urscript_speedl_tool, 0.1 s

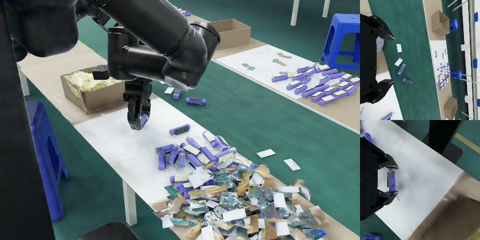R -117 620 1039, 4 100 -1, 29 0 96, 66. L -97 504 1316, 64 73 24, 35 0 -94, 105. Camera 655, 0 51 86, 100 0 0

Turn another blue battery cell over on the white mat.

speedl(in_tool([-0.007, -0.013, 0.012, 0.05, -0.15, -0.11]), a=5) # right
rq_move(127) # right
speedl(in_tool([0.000, 0.000, 0.000, 0.00, 0.00, 0.00]), a=5) # left
rq_move(5) # left
